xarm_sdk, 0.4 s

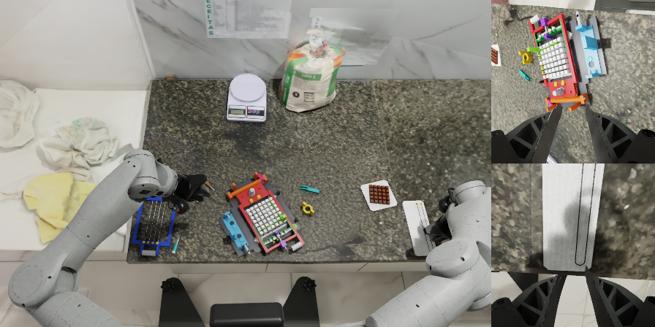R 345 -623 77, -9 -4 -100, 10 -99 3, 26. L 444 106 212, 13 -54 -83, -20 81 -55, 31. Camera 8 12 1236, 47 -2 -88, -2 -100 2
right.set_servo_cartesian([345.3, -623.0, 76.6, 178.5, 5.2, 5.5])
right.set_gripper_position(269)
left.set_servo_cartesian([443.9, 105.8, 212.1, -146.5, -0.3, -166.3])
left.set_gripper_position(316)

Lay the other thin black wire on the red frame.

right.set_servo_cartesian([343.5, -632.3, 66.4, 179.3, 5.3, 3.1])
right.set_gripper_position(261)
left.set_servo_cartesian([443.9, 105.6, 212.0, -146.5, -0.2, -166.3])
left.set_gripper_position(322)
